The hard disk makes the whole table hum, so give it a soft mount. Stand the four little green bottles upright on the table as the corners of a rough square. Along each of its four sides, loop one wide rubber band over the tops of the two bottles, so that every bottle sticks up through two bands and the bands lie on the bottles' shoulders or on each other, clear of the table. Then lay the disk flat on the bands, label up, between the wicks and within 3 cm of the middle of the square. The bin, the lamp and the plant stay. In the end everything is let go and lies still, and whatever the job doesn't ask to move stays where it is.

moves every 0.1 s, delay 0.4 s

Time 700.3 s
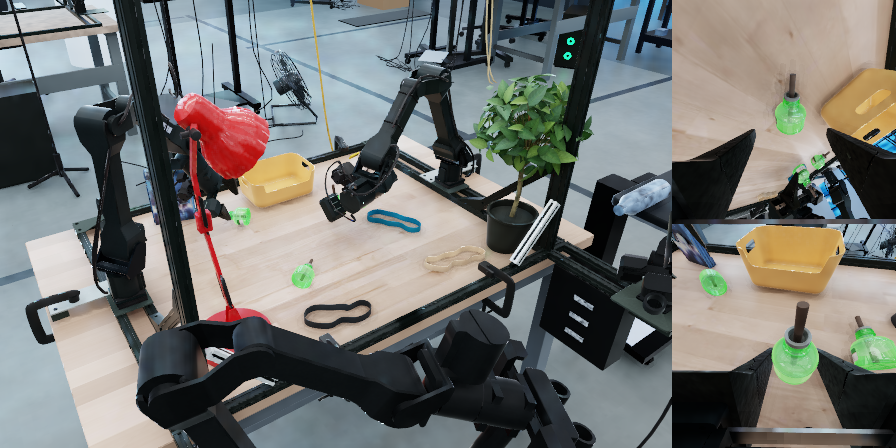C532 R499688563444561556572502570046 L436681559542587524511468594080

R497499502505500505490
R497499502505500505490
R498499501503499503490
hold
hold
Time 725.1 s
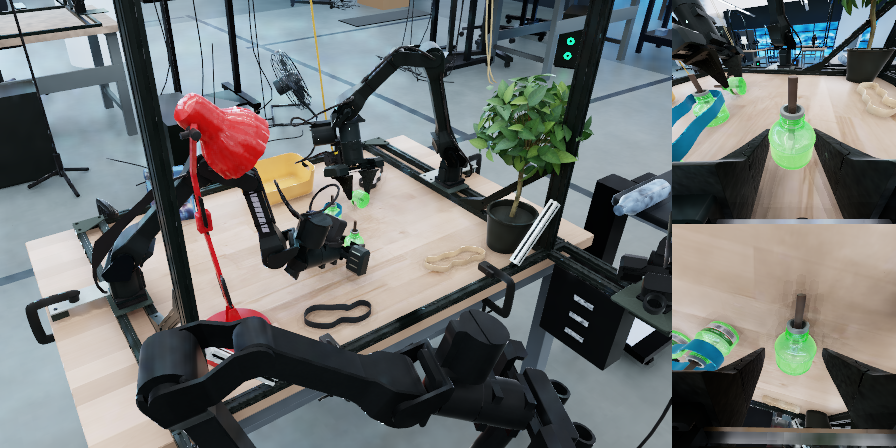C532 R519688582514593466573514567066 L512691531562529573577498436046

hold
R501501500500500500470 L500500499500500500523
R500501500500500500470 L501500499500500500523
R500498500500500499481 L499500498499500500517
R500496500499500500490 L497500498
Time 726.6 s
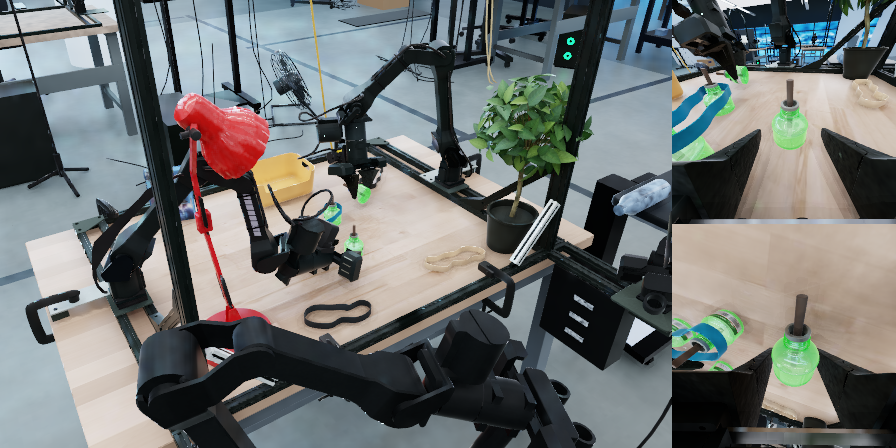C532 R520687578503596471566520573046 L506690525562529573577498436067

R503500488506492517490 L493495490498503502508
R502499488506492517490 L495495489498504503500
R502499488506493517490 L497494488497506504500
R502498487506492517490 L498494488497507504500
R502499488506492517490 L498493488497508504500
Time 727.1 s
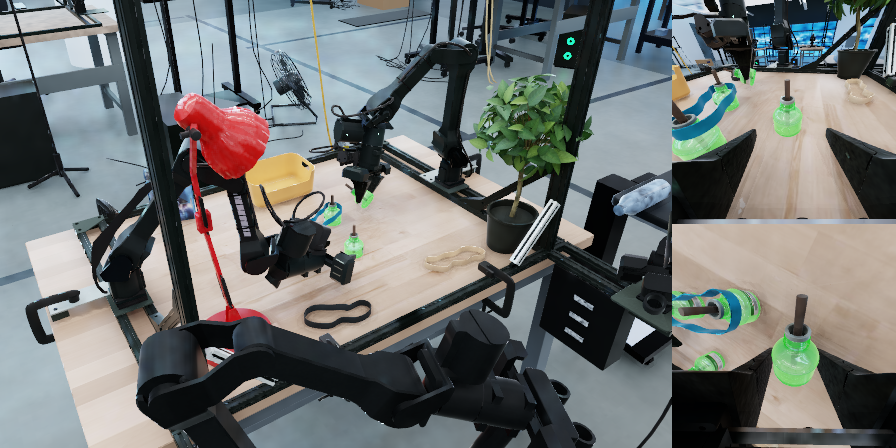C532 R521688572478595479547529584046 L502688520562531572576498435079

R502499487506492517490 L498493488497507505500
R502499488506492517490 L498494487496507505500
R502498488506492518490 L498495487496507505500
R502498488506492518490 L498496486496508504500
R502498488506493517490 L498496486497508504500
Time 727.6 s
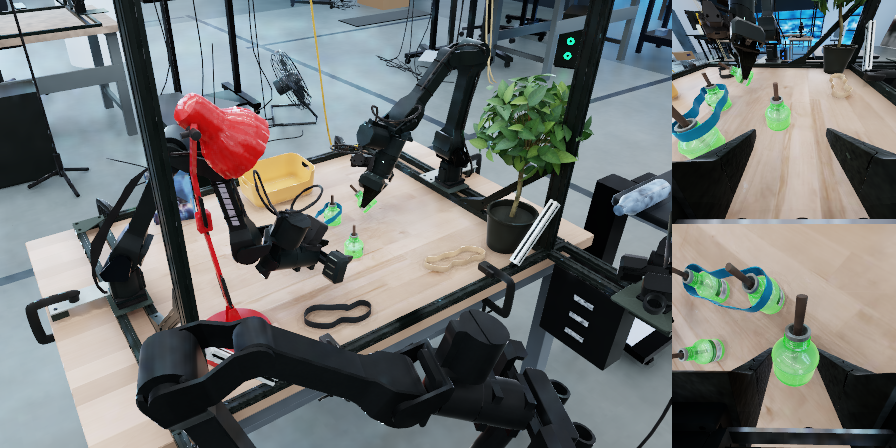C532 R522688567454587484525530592046 L501684514568539562568499427079

R502498487506493517490 L498497486497507505500
R502499488506492517490 L498497486497507505500
R503499488506492517490 L498498486496507504500
R503499487506492517490 L498500485496508504500
R503499487506492517490 L497500485496507504500
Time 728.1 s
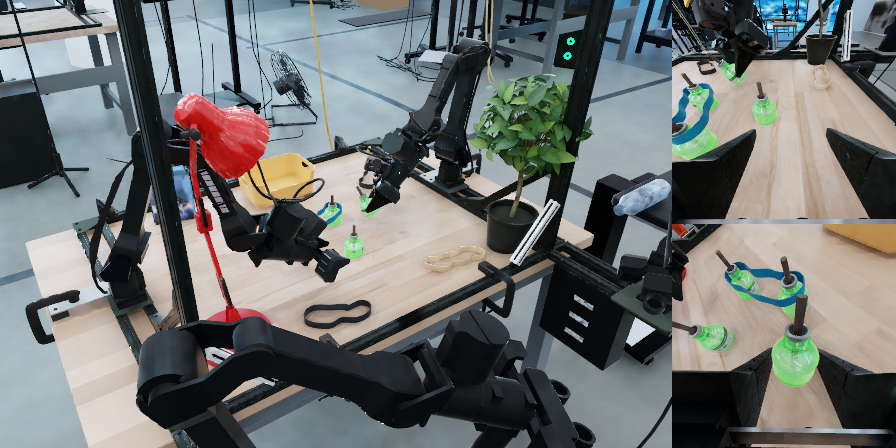C532 R523689561432571485503523597046 L501682508572548551559498419079

R503499488506492517490 L498500485497507504500
R503498488506492517490 L498501485497507505500
R502499489505493516490 L498500485497508505500
R501499493504495512490 L498500485496508504500
R501499495503497508490 L498501484496508504500
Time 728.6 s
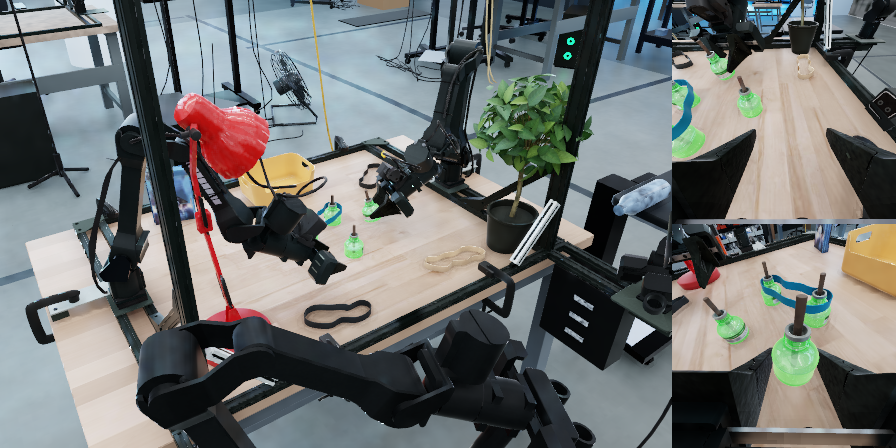C532 R523689555416550479482511598046 L499682500573556539549496413079

R501500498502499503490 L498501484496507504500
L498500484497507505500
L497501484497508505500
L497501486497508504500
L498500487497507503500
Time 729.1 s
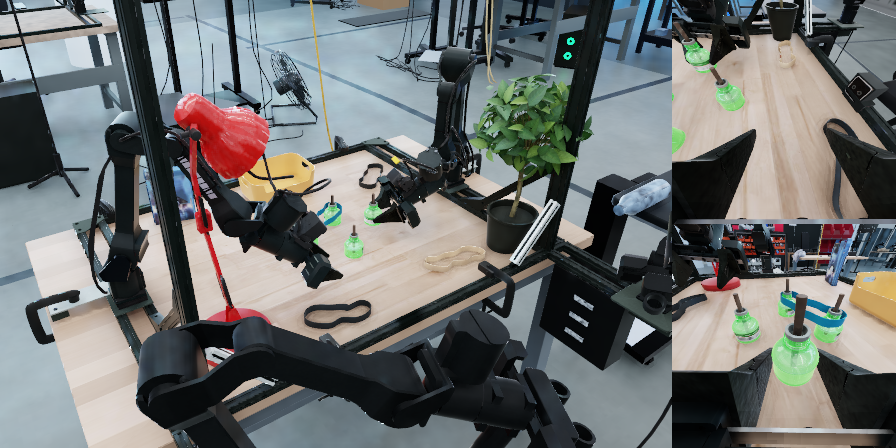C532 R523688551410536474472500596046 L498682493573563525538493408079

L498500487497506503500
L498500489497505504500
L499500490498505503500
L499501491498505503500
L498500491498504502500
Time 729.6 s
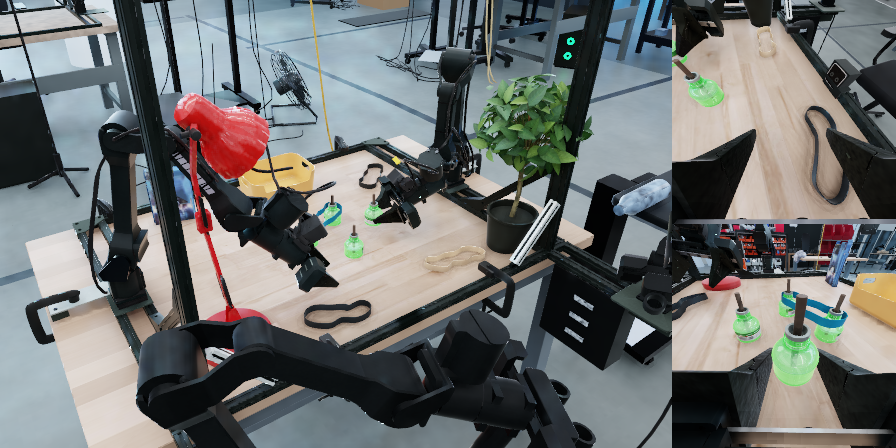C532 R523688552410536474472500596046 L497682486571569513527490404079

L499500494499503501500
L499500495499502501500
L499500495499503502500
L499500495498503502500
L499500495499503502500
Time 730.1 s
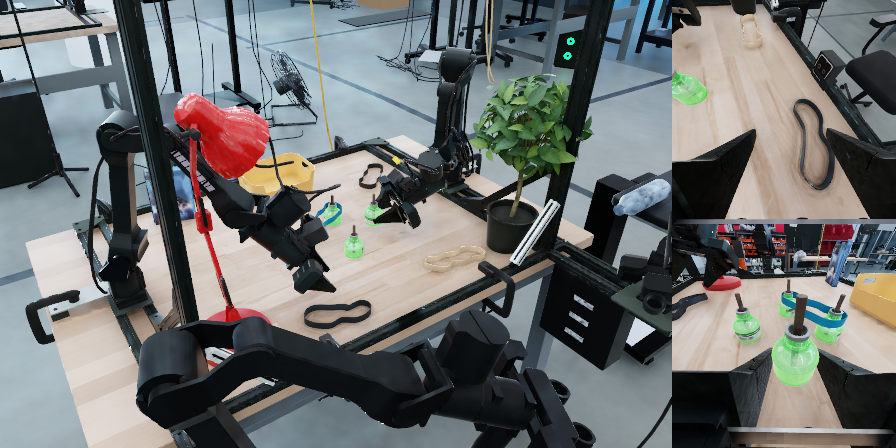C532 R523688552410536474472500596046 L497682482569572506522488403079

L499500495499502501500
L499500495499502501500
L499501495499502502500
L499500495499503502500
L499500495
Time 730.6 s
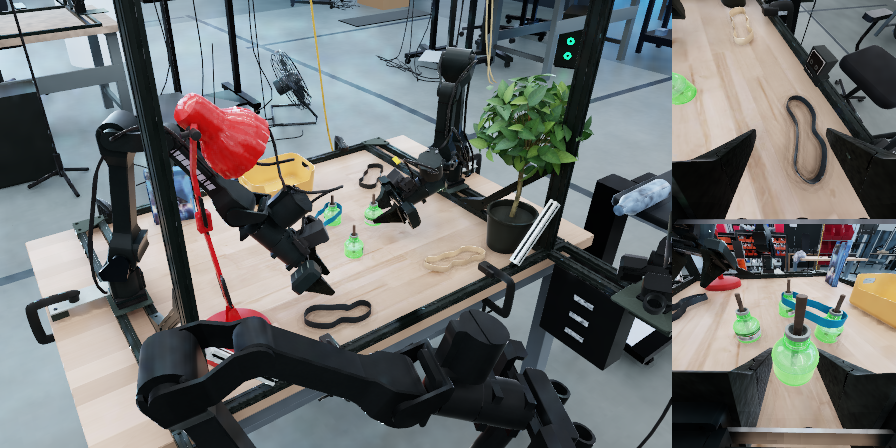C532 R523688552410536474473500596046 L496682479567574502518486403079

L499500495499502501500
L499501495499502501500
L499500496499502501500
L500500496499502501500
L500500496499502501500
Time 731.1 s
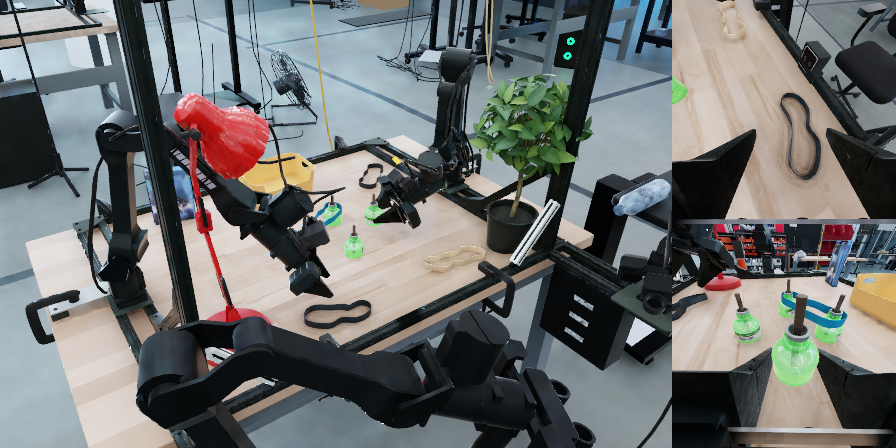C532 R523688552410536474473500596046 L496682477565576498515485402079

L500500497
L499500498
hold
hold
hold
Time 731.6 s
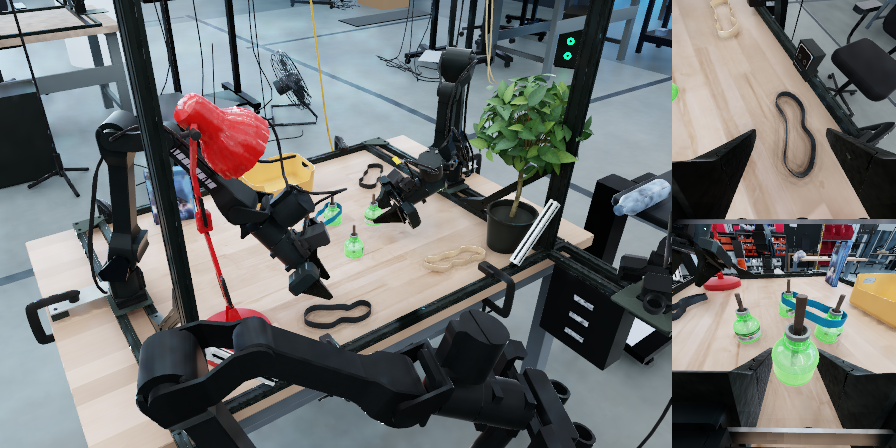C532 R523688552410536474473500596046 L496682475564576495512484402079

R500503500499500501490 L502506499500501501460
R500507499 L505511500500501501460
R499508499 L506514499500500500473
R499508499499500501490 L506514499500500500477
R499508499 L505514499500500500484
R500508499 L505514500500500500490
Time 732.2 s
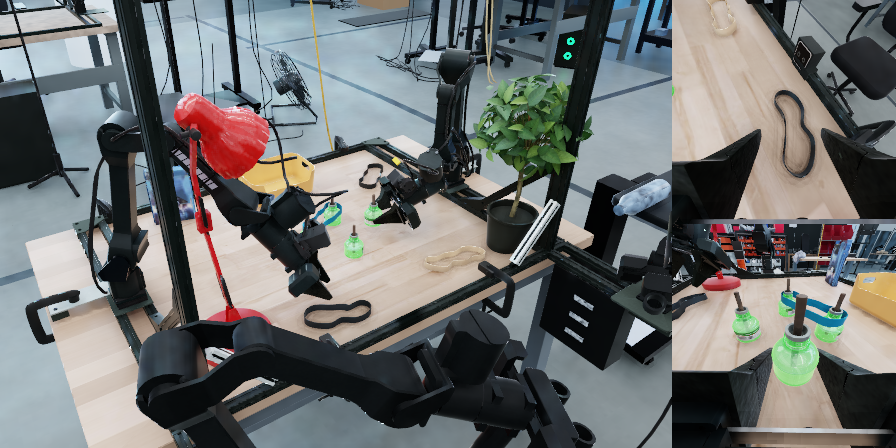C532 R523689551410535474473501596046 L496684475563577494511484402048

R500508500 L505513500
R500508500 L505512499
R500505499 L504509499
R500503499 L503504500
hold
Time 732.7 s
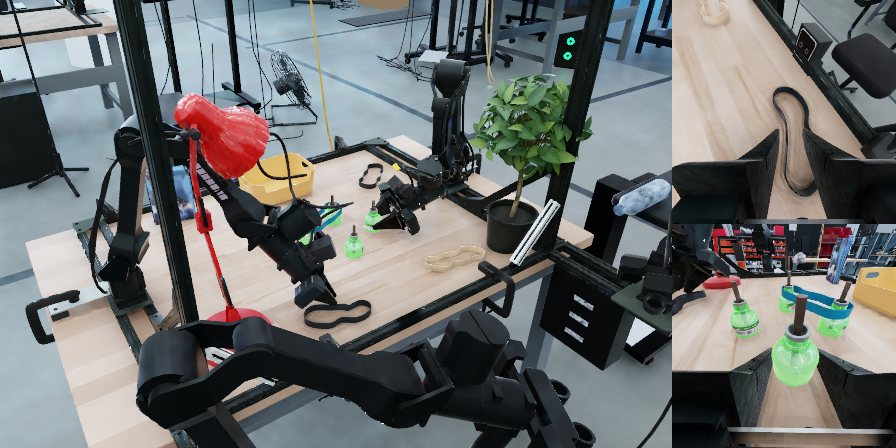C532 R523693551410534474473501596046 L499690474564577494511483402025

hold
R500500500499500500522 L500500500499500500475
R500500500499500500522 L500501500499500500475
R500500501500500500517 L500500500500500500487
hold
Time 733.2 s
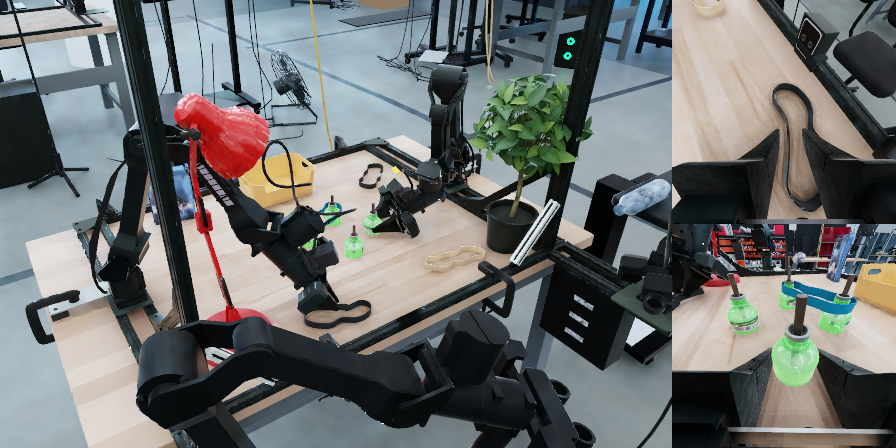C532 R522695551410534474473501596046 L500693474564577494511483402025

hold
hold
hold
R501498500 L500498500
R502497501 L500496500
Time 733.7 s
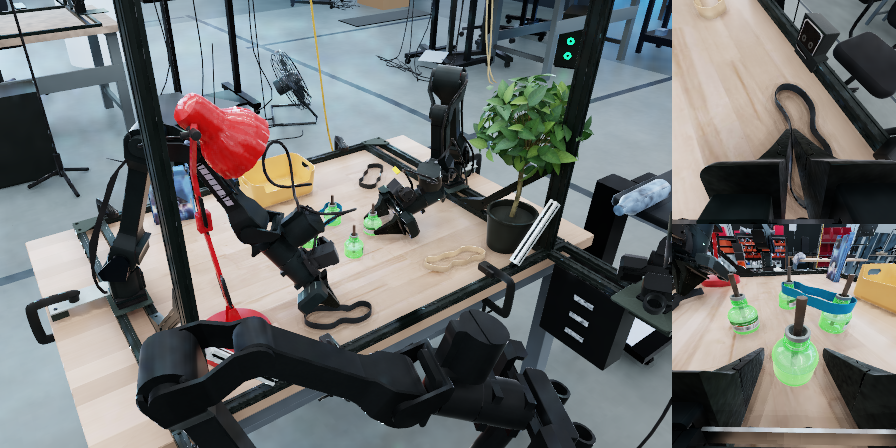C532 R522695551410534474473501596067 L500693474564577494511483402002

R505494502 L500492500
R507492503 L500489500
R508490503 L500487503500499500499
R509489503 L501488506500498500499
R509489503 L501490509501497500499
R509490503 L501491512501496500499
R507490505499501499500 L500492513501495500499
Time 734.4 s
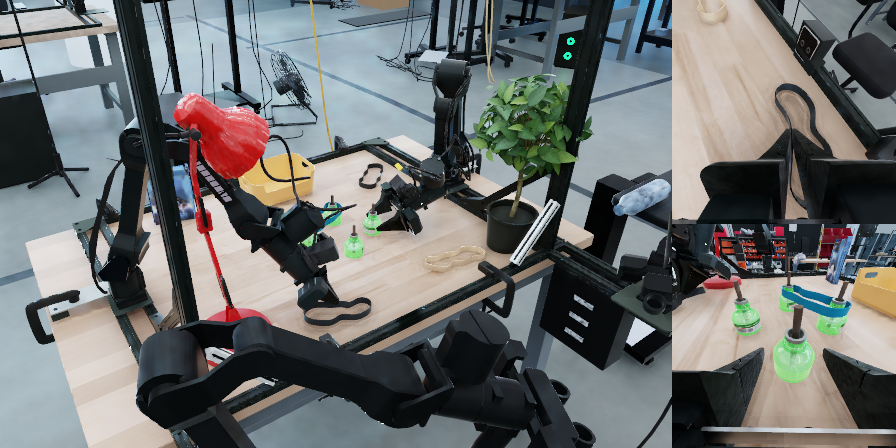C532 R525692552410534474472501596067 L500689474564577494511483402002

R506490507499503498500 L500493513501495500499
R503491509497506496512 L501493513501495500499
R501492510496508495512 L501493514501495500499
R500492512494510494508 L500493514500496500499
R500493512494511494500 L500493513500496500499
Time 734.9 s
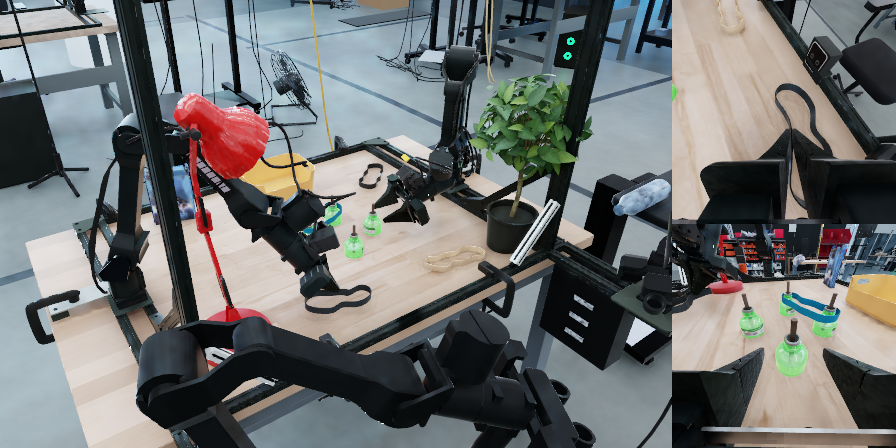C532 R528687553410534474473502596067 L500686479563577499517484403002

R499494513494511494500 L501492513501495500499
R499493514494510495500 L501492513501495500499
R499494514494510495500 L500493514501495500499
R500496514494510494500 L500493514501496500499
R500498514494511494500 L500492513501496501499
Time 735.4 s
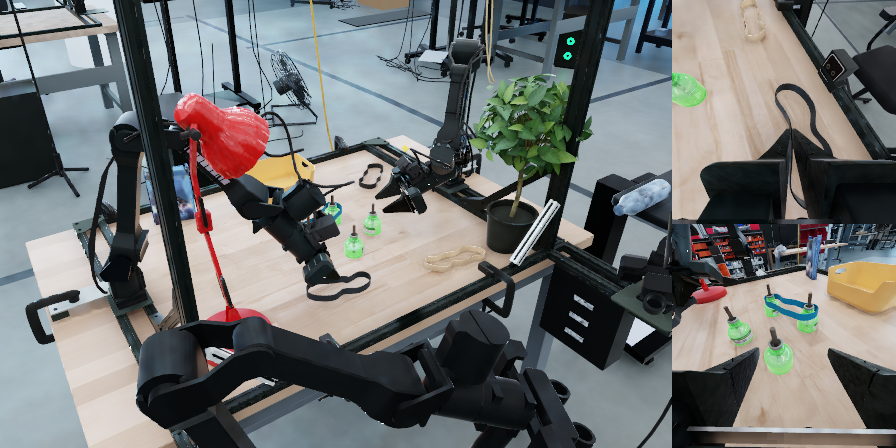C532 R529683559410541486490512599079 L500683486563578505525486404002

R500499514495510494500 L501492513501495501499
R499499514495510494500 L501493513501495500499
R499500514494510494500 L500493514501495500499
R499501514494510494500 L500492514501496500499
R499501515494511495500 L500492514501496500499
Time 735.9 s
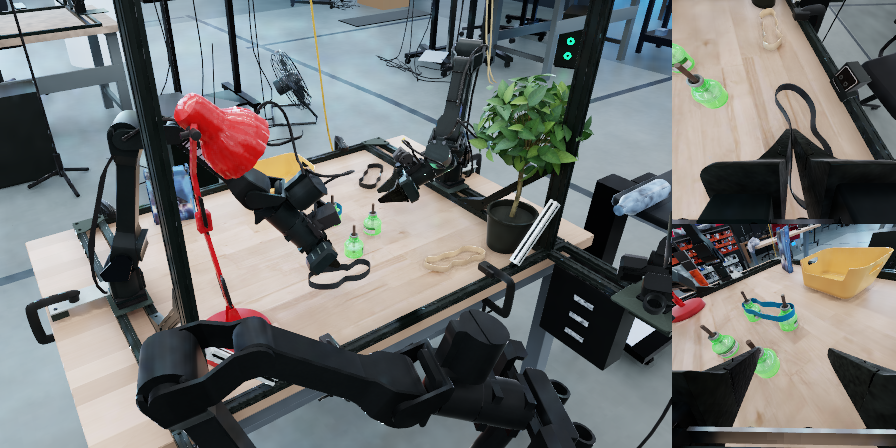C532 R529681566413549499512523597079 L500679493561578511533488406002

R500501515494511495500 L500492513501495500499
R500501514494510494500 L500492513501495500499
R499501514494510494500 L500493513501495500499
R499501514494510494500 L500493513500495500499
R500502514494510494500 L501493513501496500499
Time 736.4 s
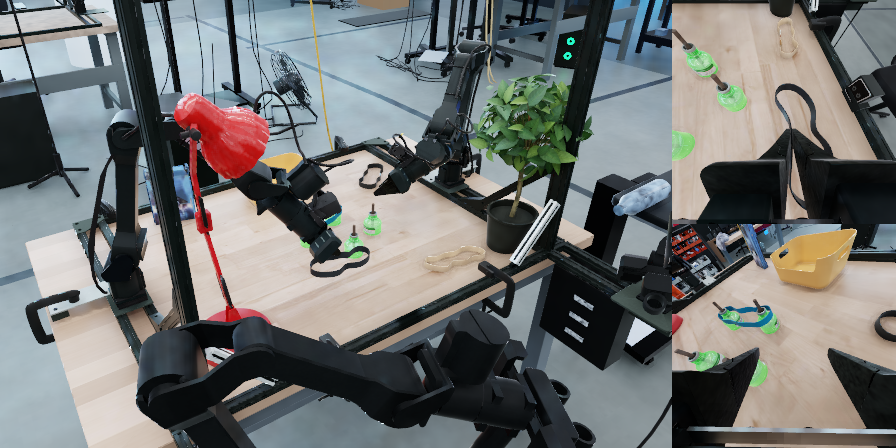C532 R529681573419558510532530590079 L500675499560578517540490409002

R500502514494511494500 L500492514501496500499
R500502514494511494500 L500493514501496501499
R499501514494510494500 L500493513501495501499
R500502515494510494500 L500493513501495500499
R500502514494510495500 L500493514501495500499
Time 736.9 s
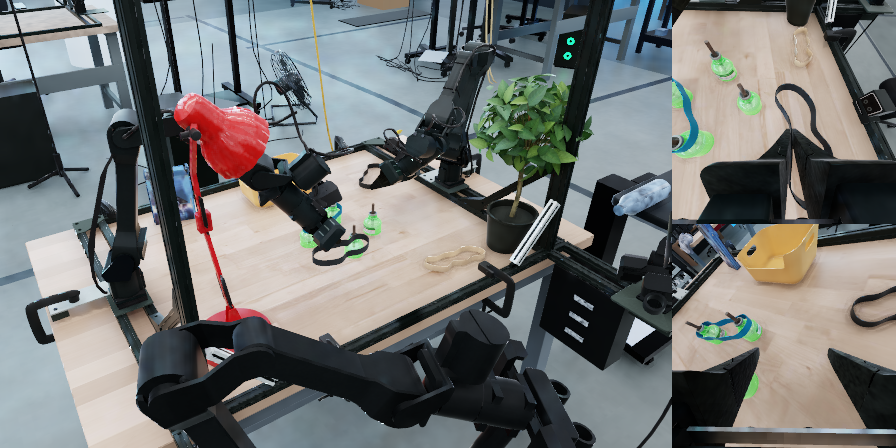C532 R529681579427566517549533581079 L501672505558578522547490412002

R500502514494511495500 L501494513500495500499
R499501514494510494500 L501493513501495500499
R499501514494510494500 L502494514501496500499
R500501514495510494500 L502495515501496501499
R500501514494510494500 L502495514501495501499
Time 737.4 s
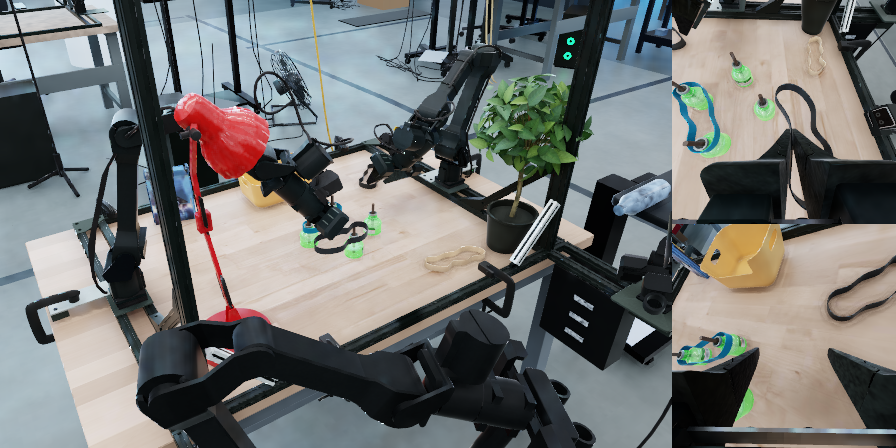C532 R529682586438575522566535566079 L501669512556578528553492416002

R500501514494511494500 L503495513501495500499
R499502514494510495500 L504497513501496500499
R499501514495510495500 L505498514501496500499
R500501514494511494500 L505499514501495500499
R500501514494510494500 L506499514501495500499
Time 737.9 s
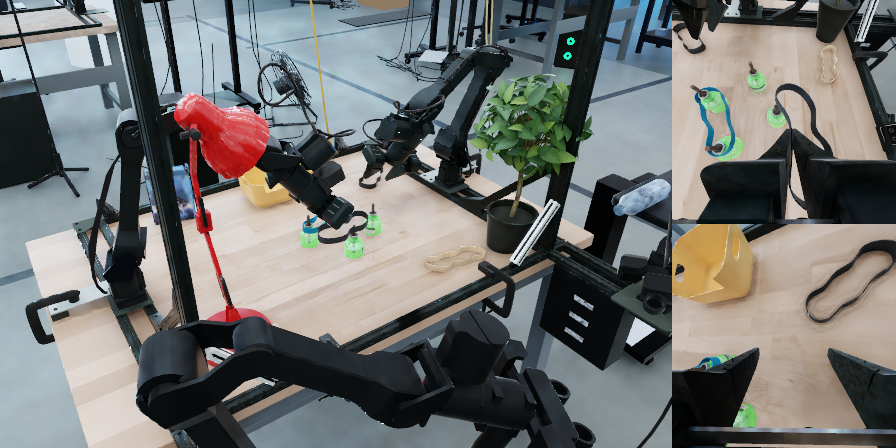C532 R528682593452584525582533547079 L502666519552578534560494421002

R500502514494510494500 L506500513501495501499
R500502514494510494500 L506500513501496500499
R500501514494510494500 L507501513500496500499
R500502514495510494500 L507501512500495500499
R500502514495511494500 L507501512501495500499
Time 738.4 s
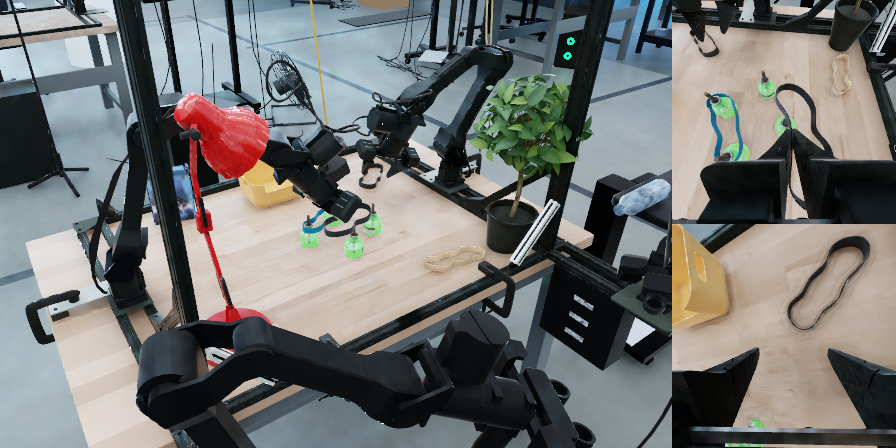C532 R528682600465590524592529527079 L505666525549578539566496425002

R499501514494510495500 L507501513501495500499
R499501514494510495500 L507502512501496501499
R500502513495510494500 L506502512501496501499
R500501508497506496500 L504500508
R500500507497506497500 L504500507500497500499
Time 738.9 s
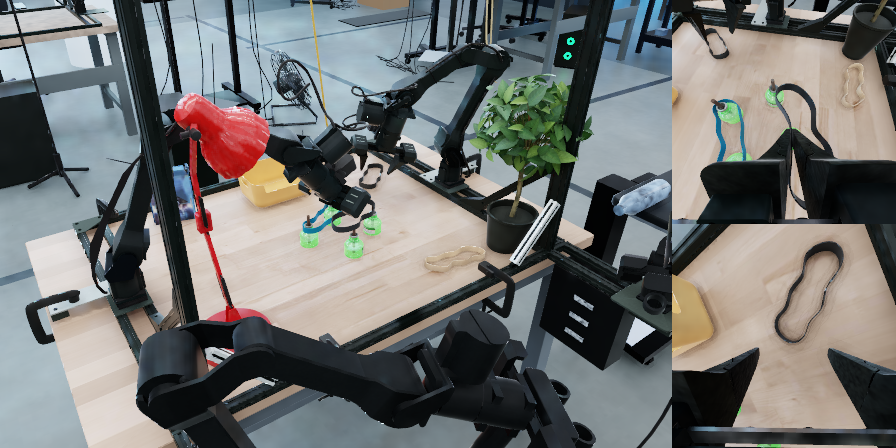C532 R527683606477595521597522510079 L508667531546578543572497430002

R500501508496506497500 L505501508500497500499
R500501510496507497500 L504501508501497500499
R500501508496506496500 L504501507501497500499
R500500507497505496500 L504500507
R500500507497505497500 L504500506500498500499
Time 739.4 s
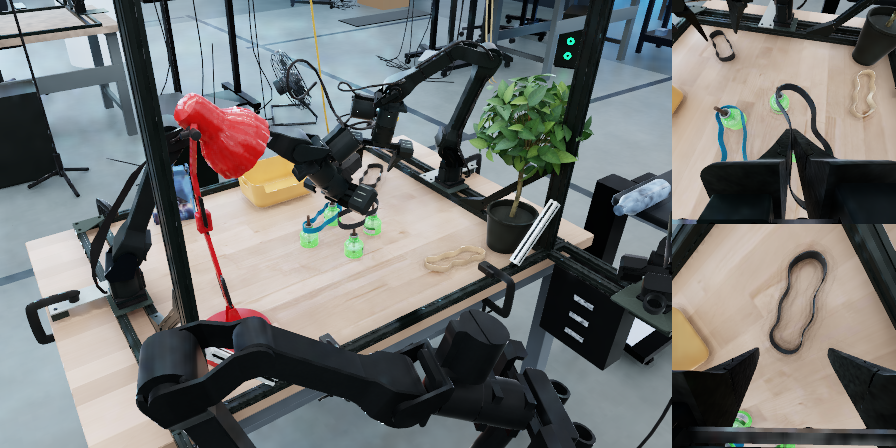C532 R527683612487598515599514493079 L511668536542578547576498435002

R500500506497505498500 L503501506500498500499
R500501503498503499500 L502500504
R499500504499503499500 L502500504501499500499
R500501504499503498500 L502499504501498500499
R499500505498503498500 L502500503
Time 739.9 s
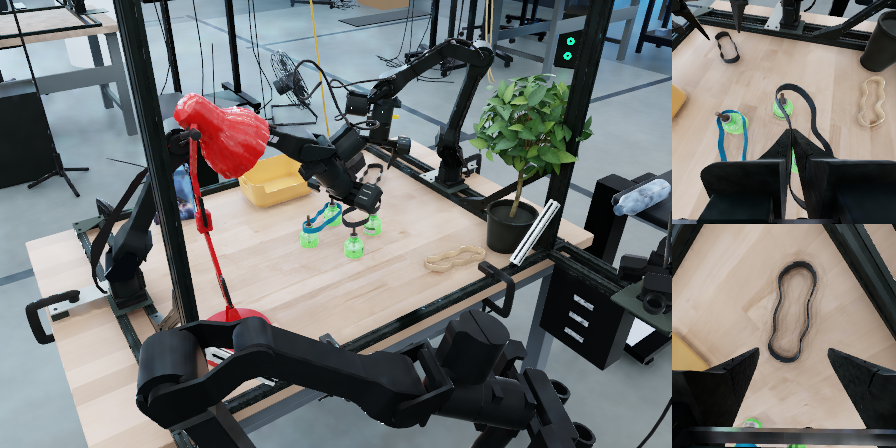C532 R527683616493599510598508483079 L512668539540577549578499438002

R500501504498503498500 L502500504
R500501504498503498500 L502500503500499500499
R500500504498503498500 L502499503
R500500503499502499500 L501500502
R500500503499502499500 L501500502
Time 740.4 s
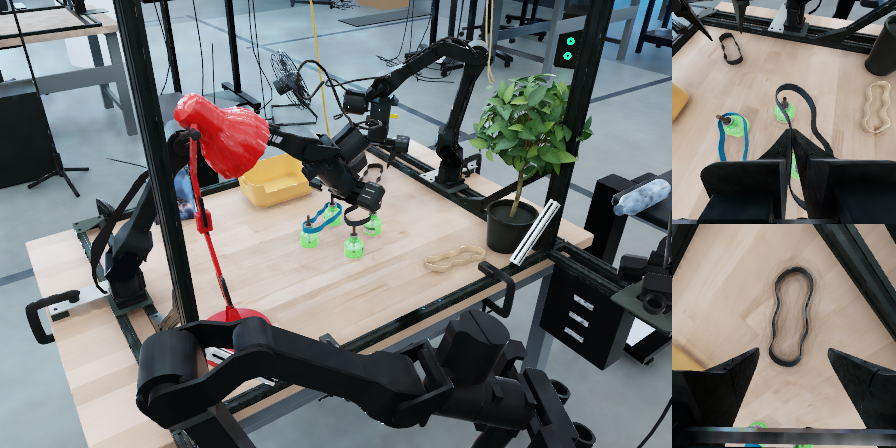C532 R527683617496600508597505478079 L513668540539577551580499439002

R500501503498503498500 L501501502500499500499
R499500504498503498500 L501499501
R499500504499503498500 L501499501
R500500504499503498500 L501500502
R500500505498504499500 L501500502501499500499
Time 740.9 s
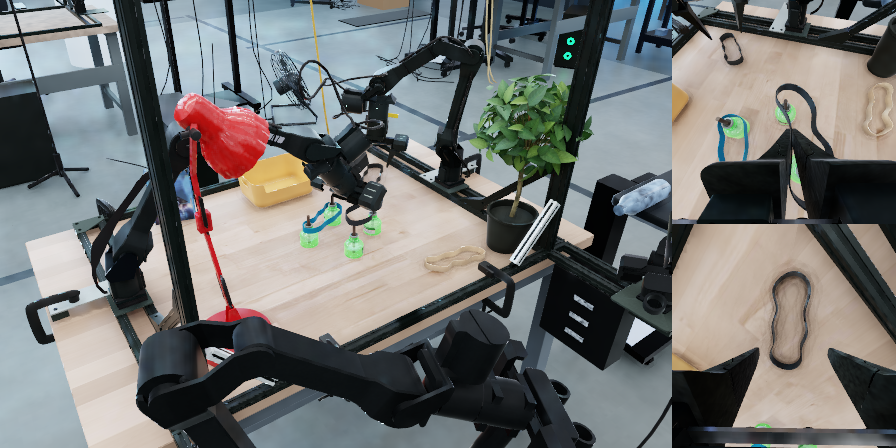C532 R526683619500600505596502473079 L514669542538577551580500440002

R500501503
hold
hold
hold
hold
